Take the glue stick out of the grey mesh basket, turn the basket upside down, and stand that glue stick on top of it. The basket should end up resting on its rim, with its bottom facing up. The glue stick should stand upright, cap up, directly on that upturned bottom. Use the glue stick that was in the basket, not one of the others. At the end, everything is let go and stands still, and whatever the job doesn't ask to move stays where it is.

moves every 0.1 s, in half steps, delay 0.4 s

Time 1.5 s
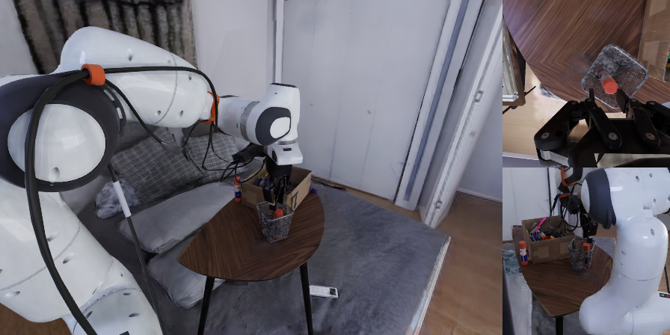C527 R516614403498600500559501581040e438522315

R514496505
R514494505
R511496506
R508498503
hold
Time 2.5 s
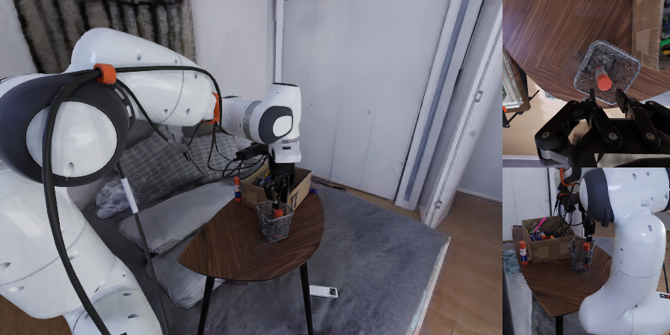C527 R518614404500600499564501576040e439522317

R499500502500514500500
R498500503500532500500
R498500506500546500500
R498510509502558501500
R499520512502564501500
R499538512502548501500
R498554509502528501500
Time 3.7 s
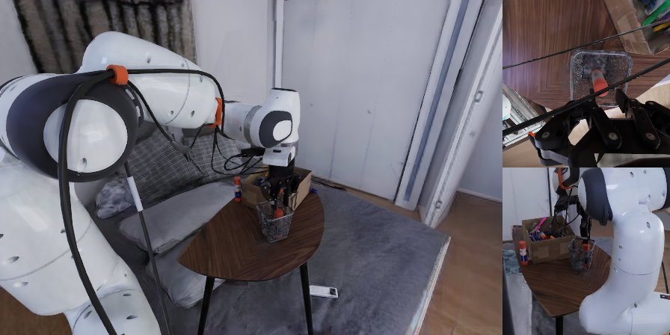C527 R519619407500600499589500545040e441522320

R494516495
R494508495501502498460
R494506495501502498460
R494506495501502498462
R495506494500500500472
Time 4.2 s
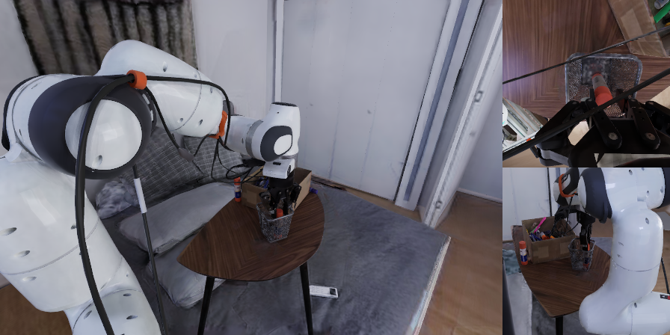C527 R519627407499600499590501544040e443523322

R495506494500500500473
R495506494500500500473
R495490494500500500473
R495474494
R495430494
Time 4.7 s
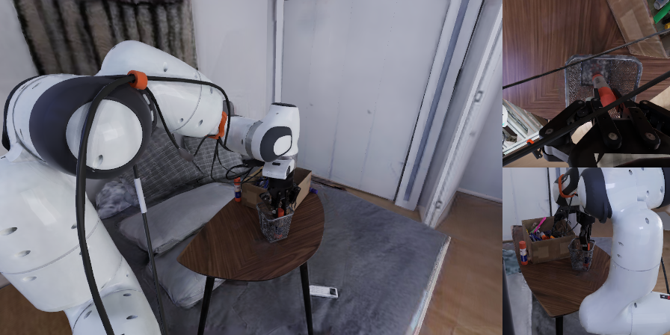C527 R519627407500600499590501543027e443523322

R496388495
R496340495
R495308496
R472316474
R449336449
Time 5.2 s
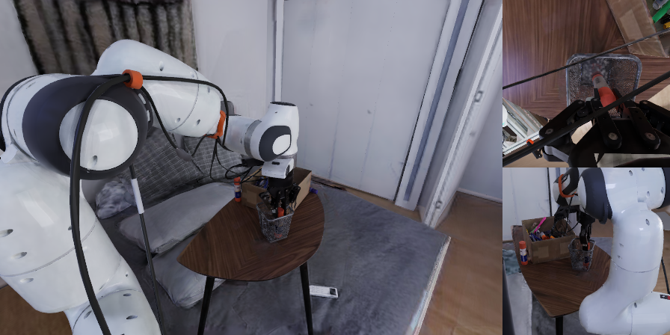C527 R518623407501600500590500543027e441522320

R414394412501500506490
R389440385501500506490
R379502375502500507490
R375548373504500505490
R398600400505498506490
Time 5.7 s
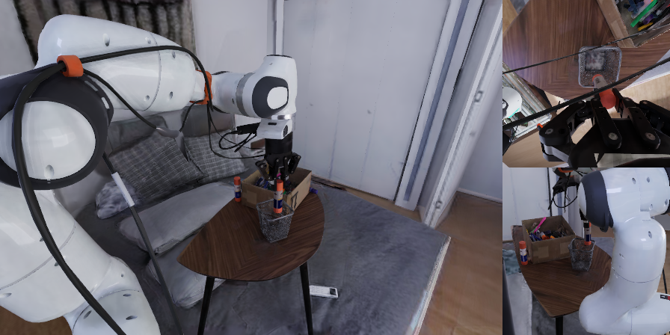C527 R514594402503600499591498542027e431523312

R425636430506496505490
R455648466509494504490
R472648487509494504490
R482612501506494505490
R486576509506494505490
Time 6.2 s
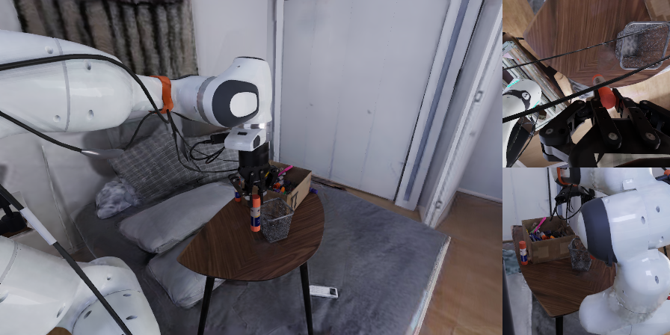C527 R497604382502600496592500539027e415526299

R488534519506494505490
R490508523506494505490
R492492524506494505490
R492492521506494505490
R492492521506494505490
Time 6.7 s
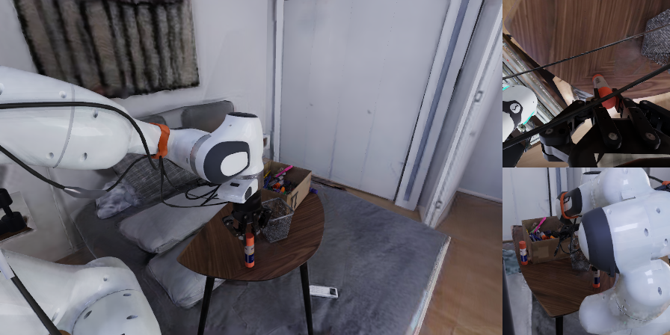C527 R494627377502600497592499539027e412528296

R490492520505494506490
R492492517504494505490
R496492512502496504490
R501492508
R502492507
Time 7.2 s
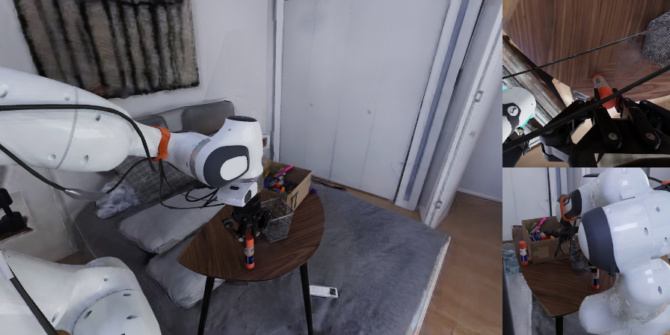C527 R494627379501600499592499540027e412528296

R502496501
hold
hold
R498498496
R495498496
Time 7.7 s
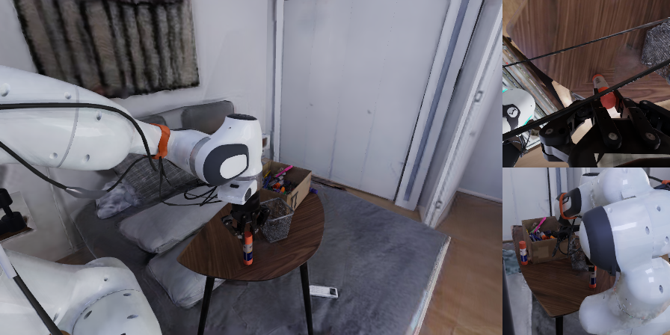C527 R494626381501600500591499542027e413528296

R497498498
hold
hold
hold
hold
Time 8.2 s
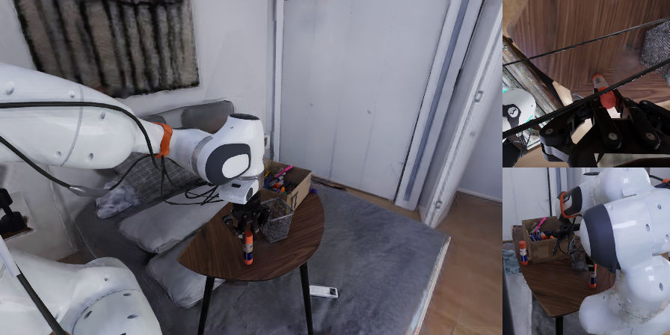C527 R494626380500600500591500542027e414527297

R501502498
R501506498
R501510498
R501512498
R501512498
R501510498
R501510498501500498535
R501510498501500498535
R501508498501500498535
R503506500501500498527
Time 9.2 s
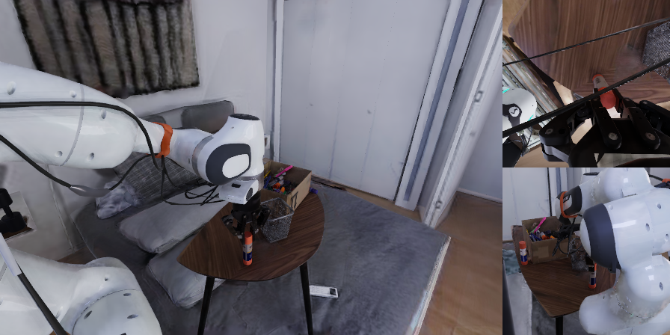C527 R493627380499600499591501542027e414527297

R503490502504500498526
R503476502506500499517
R508442503515500504526
R514412505522500507518
R545422507538500516518
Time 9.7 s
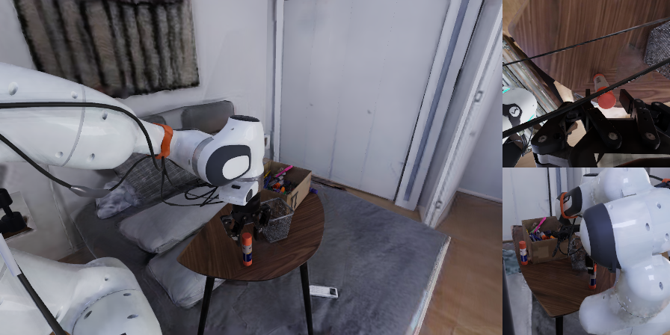C527 R493628380499600499591501542061e414527296

R573446510549498525509
R594478511557498531500
R610500518561498531500
R609520528564498531500
R606530535564498531500
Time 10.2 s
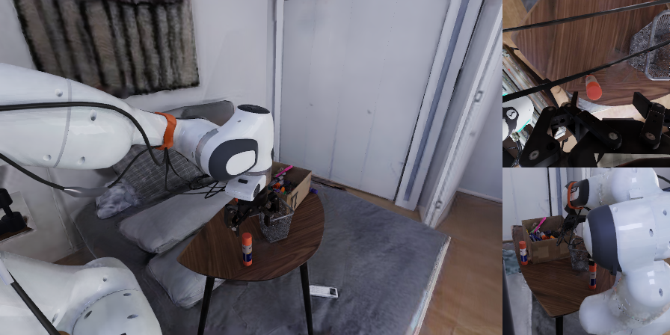C527 R499618381494599516591499541088e416527294

R591544539564498531500
R578552539563498530500
R558562539561496529500
R542566537561496529500
R532564534556494525500
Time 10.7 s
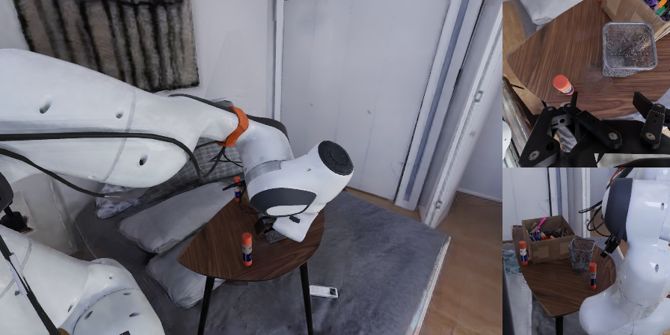C527 R516620384475578557591499541088e432524297

R524564531550494523500
R521552526538494516500
R516540522526494512500
R514520515515496506500
R512500511509496504500
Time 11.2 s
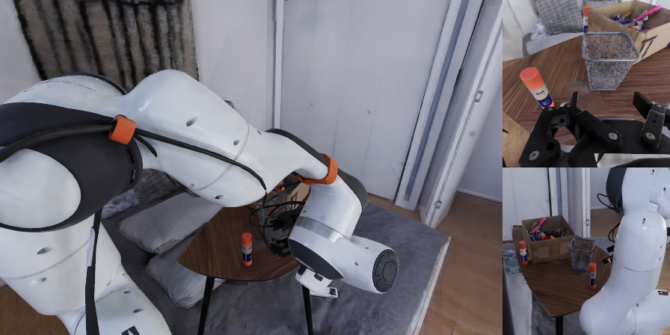C527 R521632389464544582592500540088e454524312

R511486506506496502500
R508480503506498502500
R506482502506498502500
R502484501505498504500
R503488500
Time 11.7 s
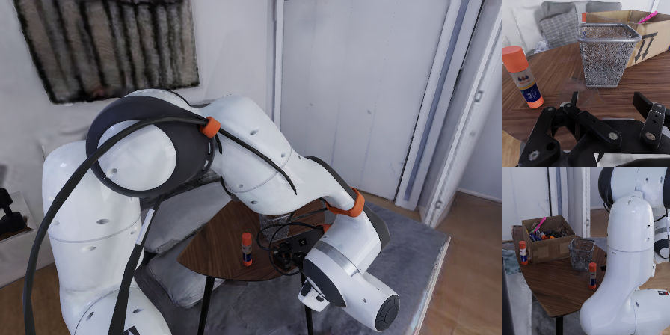C527 R523639391461535585591500541088e466528325

R503494500
hold
hold
hold
hold
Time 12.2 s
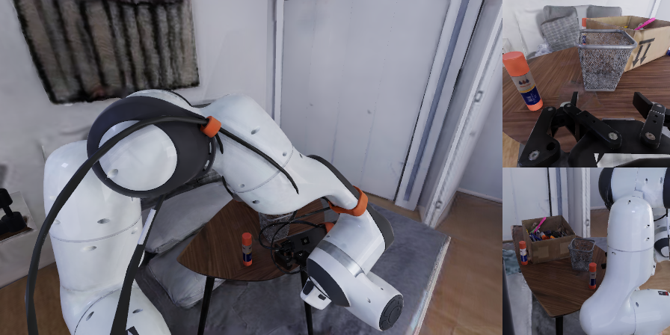C527 R523637391461533586591500542088e467528325

hold
hold
hold
R494504515
R487508528
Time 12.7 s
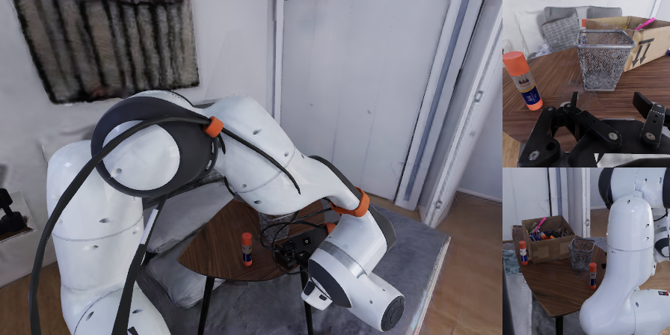C527 R523637391460532586591500542088e467528326

R476514555500502500500
R466522575
R464524578
R465524569
R468518559494504498500
R474514551496506499500
R476510545496506499500
R477508540497506498500
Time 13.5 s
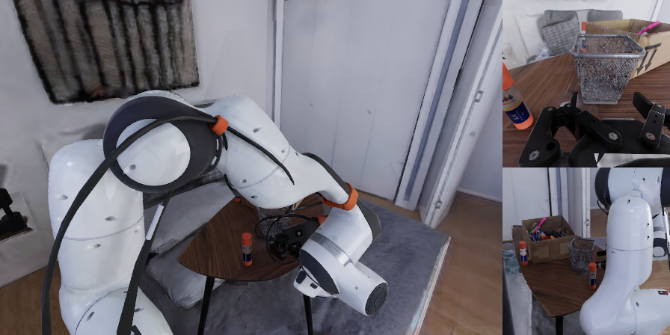C527 R519638403459530586590500543088e467529328

R483508525497504498500
R488506513495504496500
R494506501494504498460
R499506494496506499460
R498504493496506499460
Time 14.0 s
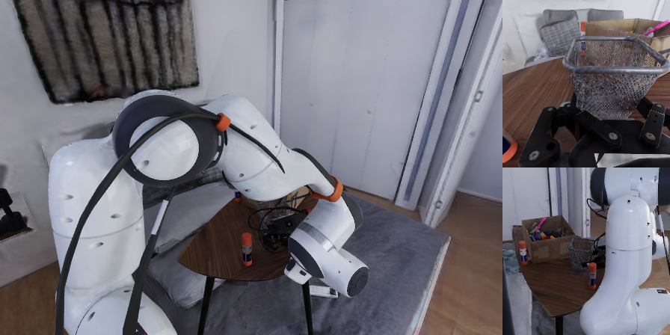C527 R515639412459530586590500543088e466529331

R498504493497504498460
R498504493497504498460
R498504493497504498460
R498504493497504498490
R498504493497504498490
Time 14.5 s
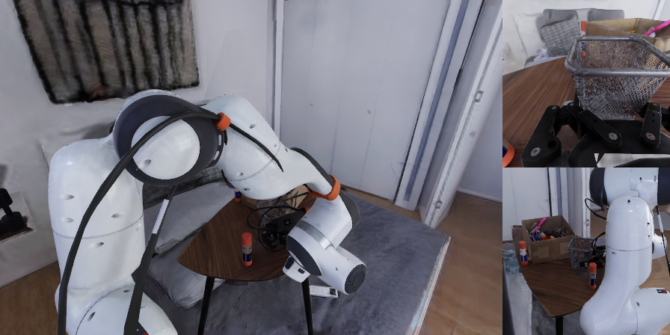C527 R515639412459531586590500543082e465529331

R498504493497504498490
R498504493497504498490
R498504496
R497504498
R497504500
R496504502
R498504503
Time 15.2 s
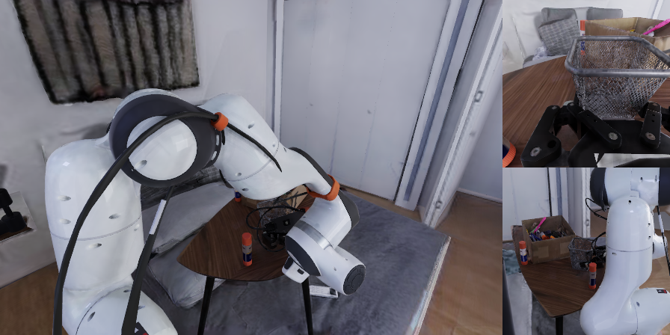C527 R515639411461532586591500541082e465528330

R498504503
R498504503
R498504503
R498504503
hold
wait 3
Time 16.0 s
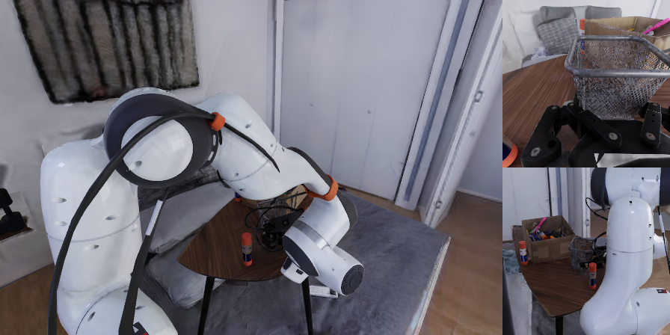C527 R514640411461532586591500541082e464528329

R501488498
R501474498
R504436498504496491490
R505398496510490483490
R510382490526478459490
R516382485539468439490
R521402478550462425490
R521420476555458421490
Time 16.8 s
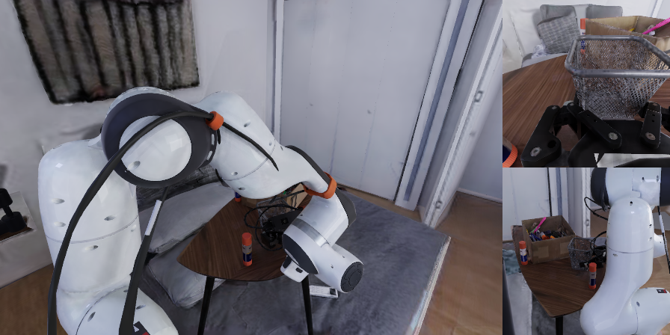C527 R514637412461533586590497543082e463527327

R519434474559456419490
R521440473560454417490
R524446475562454419490
R525450477563456420490
R527458478568458421490
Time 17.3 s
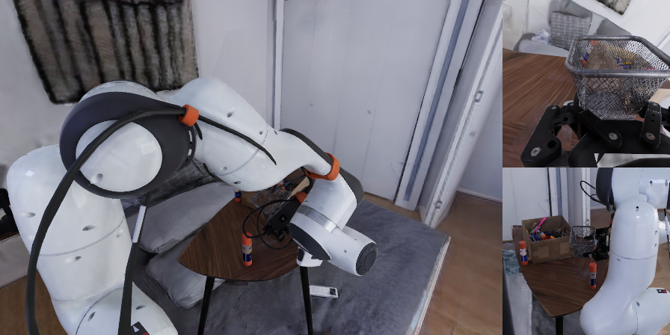C527 R517623410457530585568449552082e460525322

R527462475569460422490
R527468475572462424490
R529470475577464425490
R531472476580468428490
R531474479584472428490
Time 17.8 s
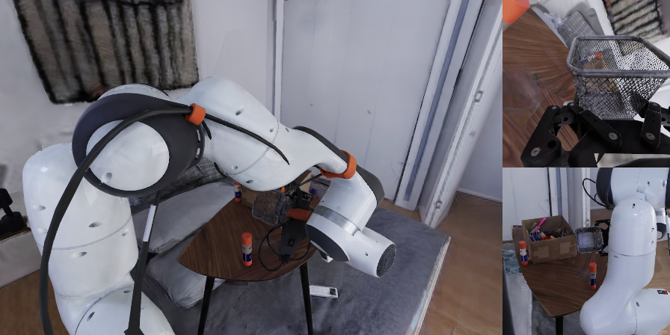C527 R519616408450522584518408535082e464527325

R532476481589478432490
R532480484592480434490
R532484484595484437490
R533486483597488438490
R533488480600494440490
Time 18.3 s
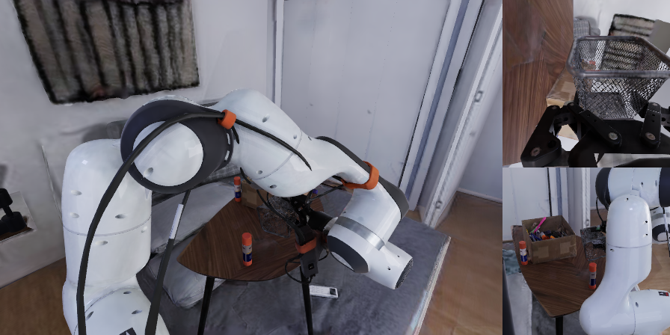C527 R522615404442510581470405490082e473532331

R534488478602498442490
R535486477602502444490
R535486477604506446490
R533512477592508454490
R531538476578508464490
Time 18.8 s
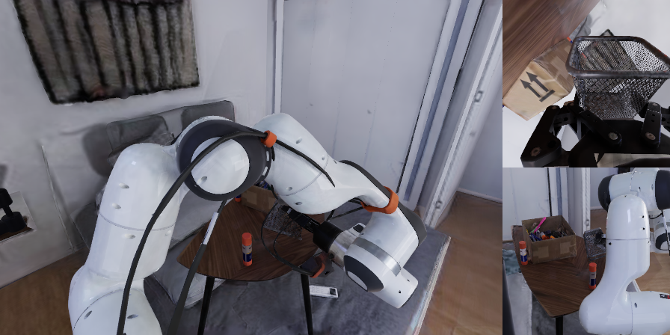C527 R525616403437490577440443444082e485542337

R527542478555506477490
R526536479538502489490
R524508481528500493490
R523490483521500496490
R521486486514500495490
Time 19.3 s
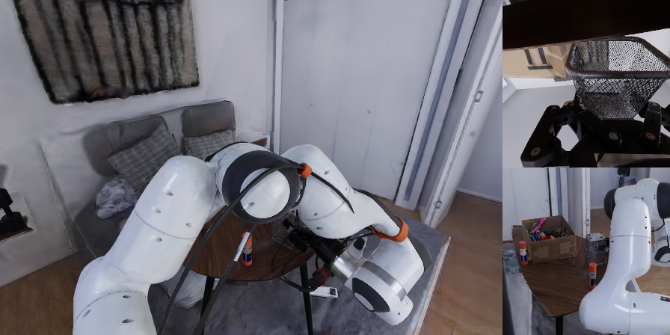C527 R527624402436474572428490432082e497554340

R520484487514500495490
R518484486512500497490
R518484486512500497490
R514484485511500498490
R510484487510500500490
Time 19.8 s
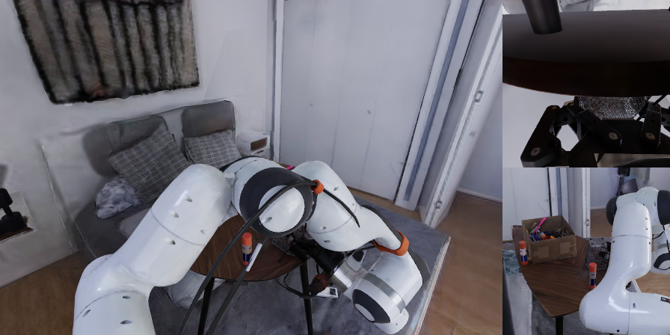C527 R528628401435470570428495431082e502560341

R503486490507500500490
R498492496
R496494499
R496498502
R496498502
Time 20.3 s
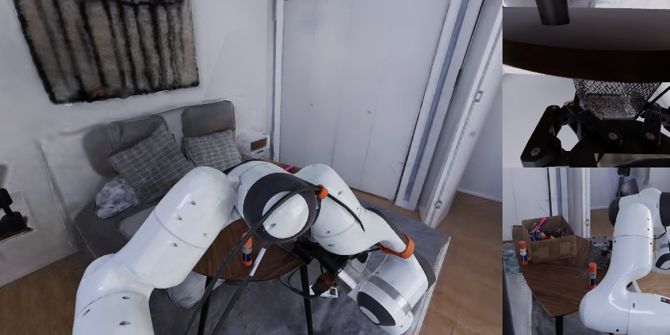C527 R530626400435468569427499432082e503562340

hold
hold
hold
R497504500
R497508500
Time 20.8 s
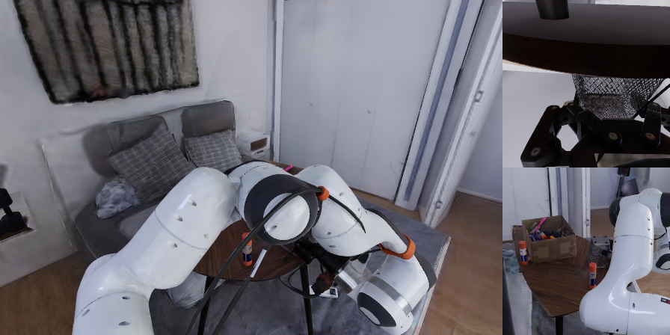C527 R530626400435467569427500431082e503562340

R497512500
R497516500
R497516500
R499512502
R499510502498500499514
R499508502498500499507
R499506502498500499507
R499506502
R505496496497500498500
R510486490495498496500
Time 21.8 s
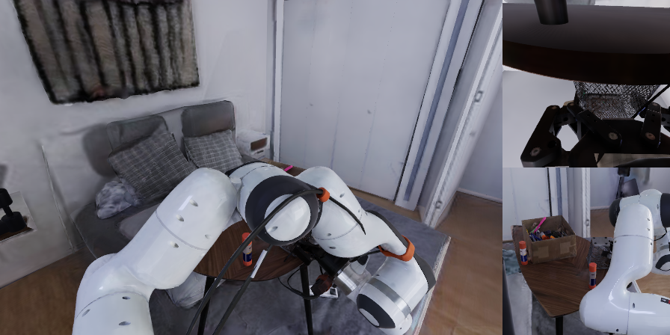C527 R530627399436467569427500432086e503562340

R519462482489500492500
R527442471484500488500
R527416471473500477500
R522400474461502468500
R497400478450496457500
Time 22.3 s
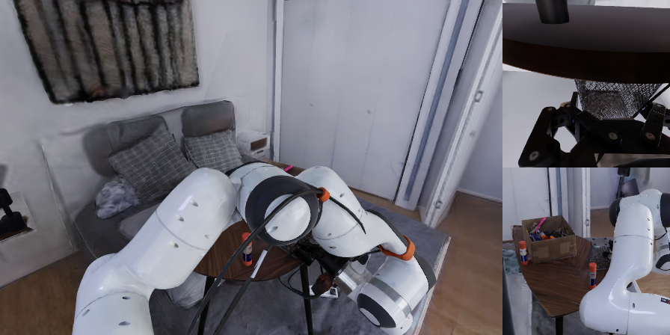C527 R530626399435468568427501431089e502560339

R470406480443492449500
R427428470439482441487
R393448459440472437487
R367474447444468432480
R356492439449466429489
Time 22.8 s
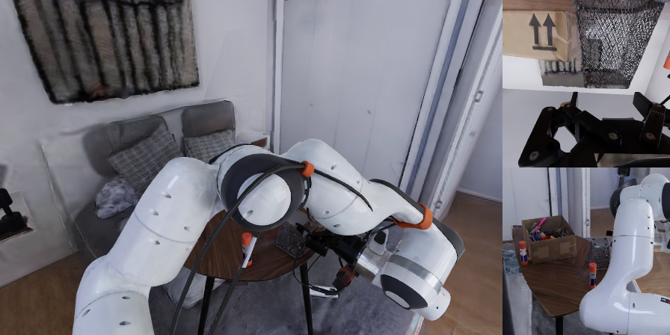C527 R534613393427497569431502427089e492547334

R357520437458476433487
R360542439467484440495
R383550452480496457500
R407552464488502473500
R437538477494508485500
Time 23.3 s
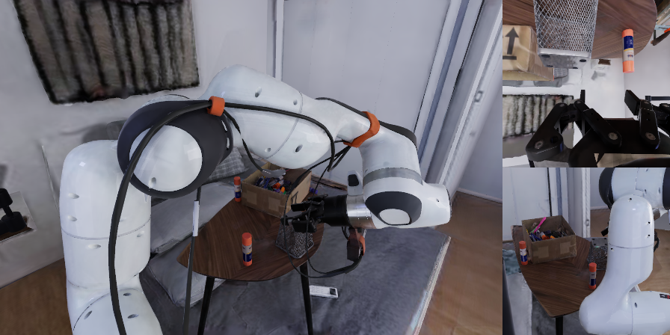C527 R516609383425553539453500411066e466529324

R461524488498508493500
R475514496497508498500
R483508500498508499500
R486504502498508499500
R486504502498508499500
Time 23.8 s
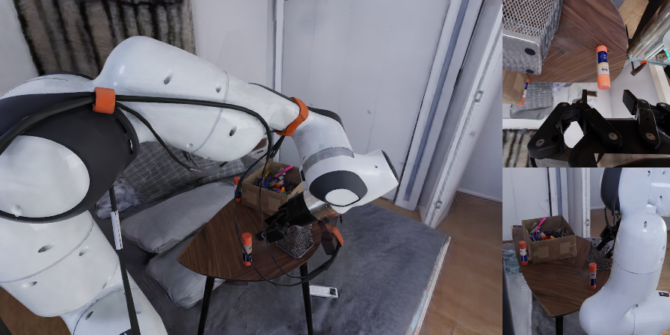C527 R502616377435570530459501409062e448522310

R486500502498506499500
R489498502
R494498501
hold
hold
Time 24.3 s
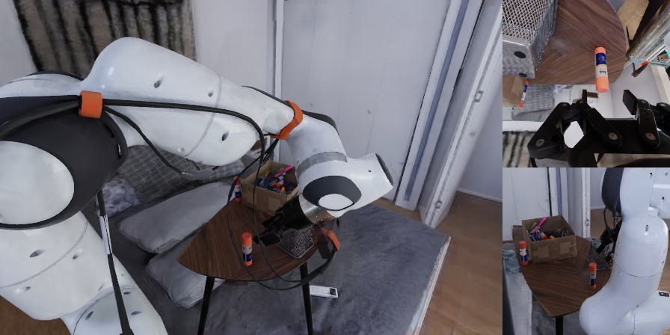C527 R501617377436571531457500410062e446522308

hold
R504502501
R504502501
R504502501
R504502501
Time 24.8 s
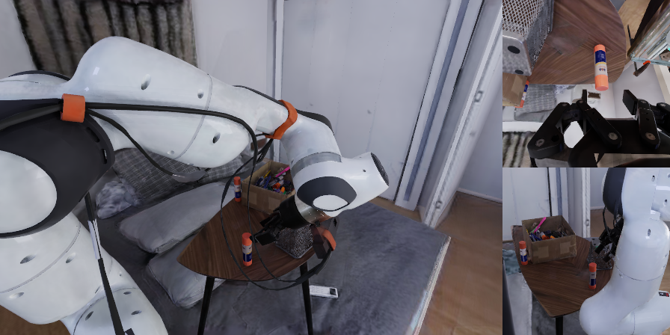C527 R500616377437571532455500411062e444522306

R504502501
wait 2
R499510502499506502500
R494520505499512502500
R477542510500526500500
R459562514502538501500
R447564520503536502500
R443556519506528502500
R451536518504518501483
R461522518506512499483
R475506513506508499476
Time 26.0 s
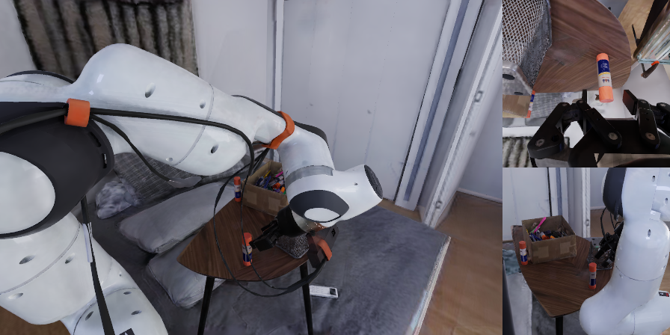C527 R498626379442572538444498417062e443522306

R484496508506506499486
R490492507504506501460
R491490506504504501465
R491490506504504501467
R491490506504504501473
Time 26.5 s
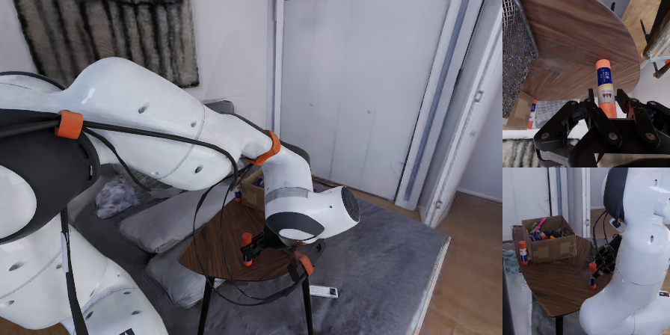C527 R493633380444572541439499420035e441522304

R491490506504504501474
R492490504504504501474
R493478502
R497468500
R498436499
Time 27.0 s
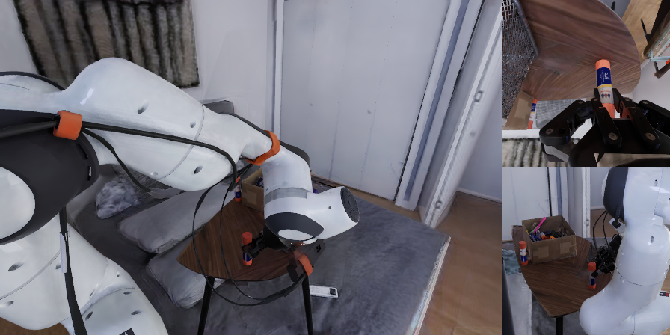C527 R493632381444571542439499421027e440522303

R498406496
R499368494
R501342488
R530340497
R555350507494496498490
